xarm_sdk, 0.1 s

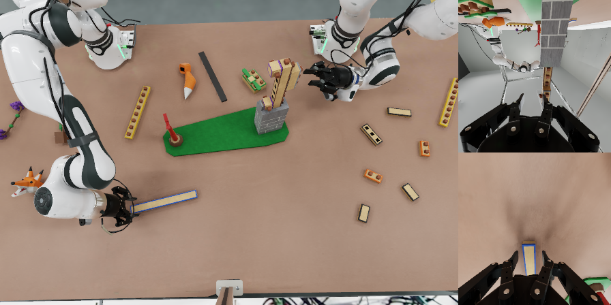R 703 -338 30, -9 33 -94, -97 -22 1, 58. L 288 311 224, 22 -90 37, 97 24 2, 47. Camera 867 30 1046, -34 -1 -94, 2 100 -2
right.set_servo_cartesian([703.4, -338.2, 30.3, 179.1, 19.7, -77.3])
right.set_gripper_position(545)
left.set_servo_cartesian([287.9, 311.1, 224.4, 2.5, 68.1, -73.6])
left.set_gripper_position(442)

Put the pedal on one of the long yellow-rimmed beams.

right.set_servo_cartesian([705.4, -333.0, 20.3, 179.8, 19.3, -77.3])
right.set_gripper_position(543)
left.set_servo_cartesian([288.0, 311.0, 224.6, 2.5, 68.0, -73.6])
left.set_gripper_position(441)
